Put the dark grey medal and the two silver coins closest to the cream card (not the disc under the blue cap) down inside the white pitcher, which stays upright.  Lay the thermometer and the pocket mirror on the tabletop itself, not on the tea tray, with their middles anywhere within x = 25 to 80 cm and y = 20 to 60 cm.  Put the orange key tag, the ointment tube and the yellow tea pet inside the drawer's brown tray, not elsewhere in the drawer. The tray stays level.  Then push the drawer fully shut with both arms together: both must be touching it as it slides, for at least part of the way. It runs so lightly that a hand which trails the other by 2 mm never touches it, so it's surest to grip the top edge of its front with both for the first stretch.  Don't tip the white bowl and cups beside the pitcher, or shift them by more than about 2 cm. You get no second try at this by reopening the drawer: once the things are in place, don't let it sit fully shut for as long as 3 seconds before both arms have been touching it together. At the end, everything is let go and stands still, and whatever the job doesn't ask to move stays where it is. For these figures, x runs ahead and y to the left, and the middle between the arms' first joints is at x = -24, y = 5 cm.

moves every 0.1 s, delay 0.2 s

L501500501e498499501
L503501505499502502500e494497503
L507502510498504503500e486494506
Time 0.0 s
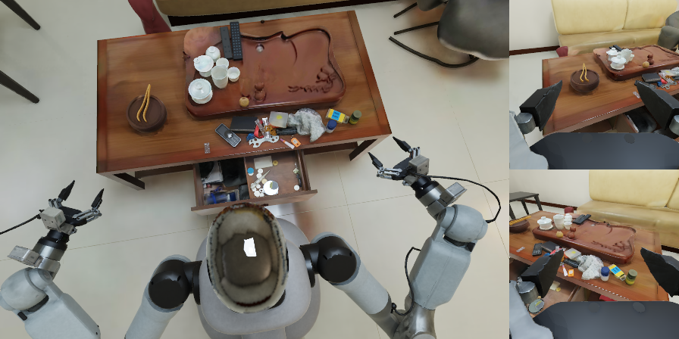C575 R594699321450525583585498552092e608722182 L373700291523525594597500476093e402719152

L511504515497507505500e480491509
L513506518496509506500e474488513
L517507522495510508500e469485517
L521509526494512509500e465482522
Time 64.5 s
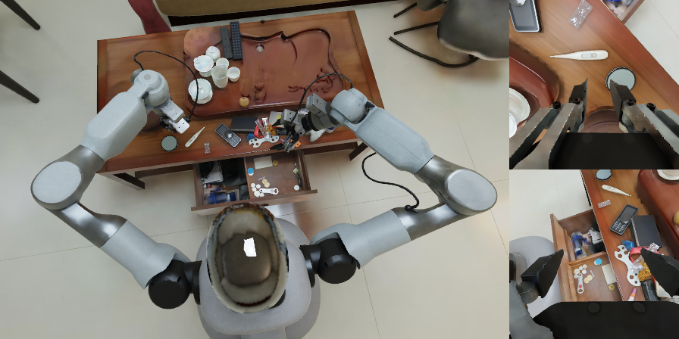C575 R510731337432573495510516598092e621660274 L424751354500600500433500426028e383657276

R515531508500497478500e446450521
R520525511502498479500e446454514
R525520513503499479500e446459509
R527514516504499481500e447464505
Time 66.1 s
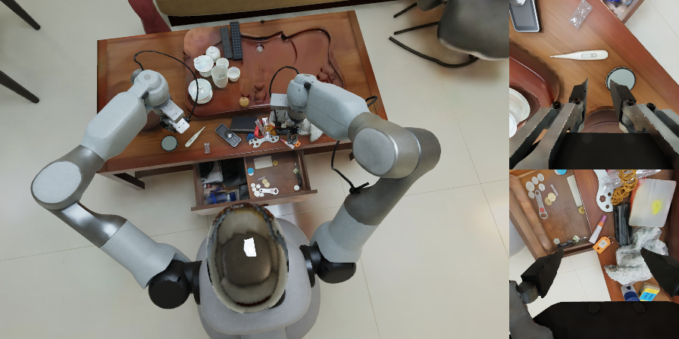C575 R532750349500600500512500599092e565618286 L424751354500600500433500426028e383657276

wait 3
R499506500500505500460
R499513500500510500460
R499526499499517500460
R498534498499522500460
R498535497498522500469e482511518
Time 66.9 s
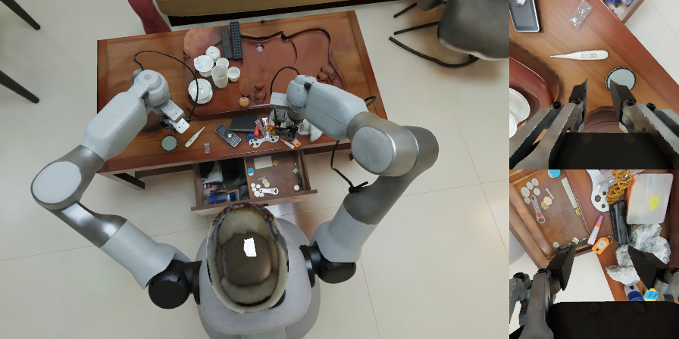C575 R532752351500600502523498597059e564619288 L424751354500600500433500426028e383657276

R498532497498520500480e478509515
R502524500500514499493
R502517499500510499500
R501508497499505500500e492502503
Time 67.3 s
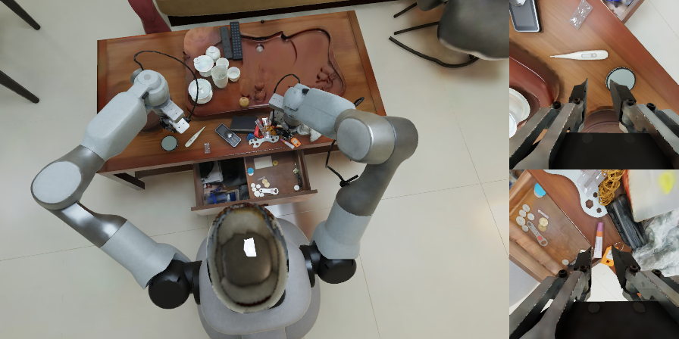C575 R531765351500600501551500586023e559623294 L424751354500600500433500426028e383657276

R501504496e492500501
R501501498
hold
hold
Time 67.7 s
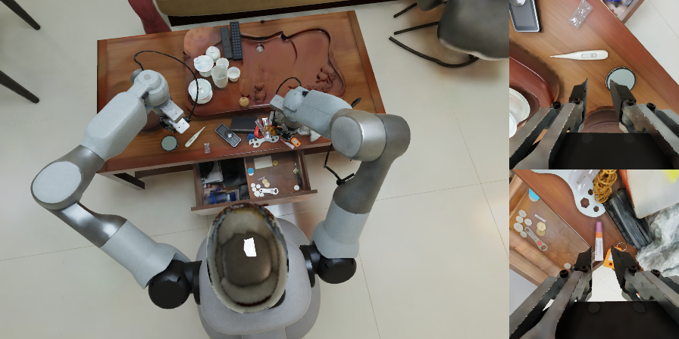C575 R531768351500600500556500583023e557625296 L424751354500600500433500426028e383657276

hold
R499509499
R500517499
R500522498
R500521498
R500516499
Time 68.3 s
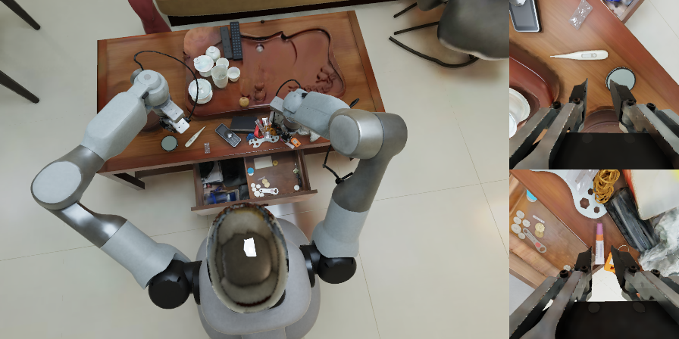C575 R531772350500600500556500583023e557626298 L424751354500600500433500426028e383657276

R500511500
R500505501500500500478
R500502500500500500478
R500501501500500500485
